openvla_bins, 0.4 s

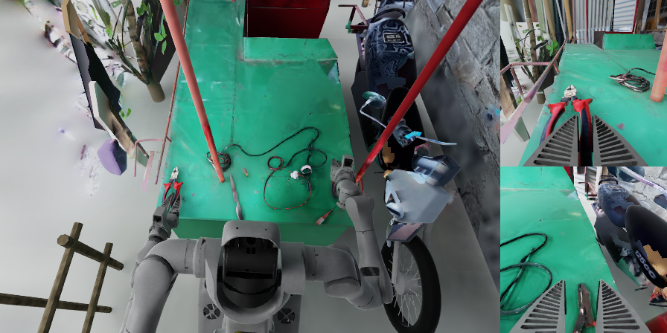R 421 -20 1409, 19 -38 91, 98 14 -15, 51. L -332 132 1356, 12 -64 76, 99 12 -6, 20. Camera 1291, 1 -48 -88

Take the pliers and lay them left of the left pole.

129 132 136 126 128 126 110 127 130 136 128 128 128 0
